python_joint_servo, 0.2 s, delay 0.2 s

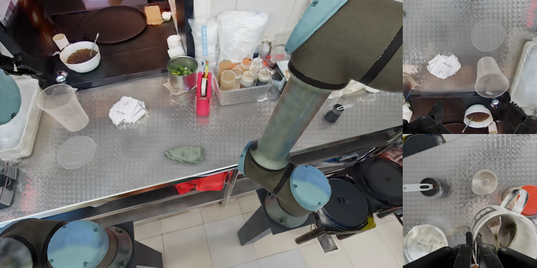R joints 39 -82 103 -112 -90 -31, 431 -637 184, -1 0 -100, 33 94 0, 6. L joints 73 -127 112 -105 -83 -14, 376 367 431, 49 -1 -87, 2 100 -1, 88. Camera -123 32 808, 52 -13 -84, -24 -97 0
right.servo_j([0.678, -1.425, 1.806, -1.960, -1.579, -0.545])
right.gripper.move(0.006)
left.servo_j([1.268, -2.213, 1.958, -1.825, -1.448, -0.241])
left.gripper.move(0.088)

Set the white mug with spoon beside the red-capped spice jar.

right.servo_j([0.670, -1.409, 1.822, -1.996, -1.575, -0.566])
right.gripper.move(0.000)
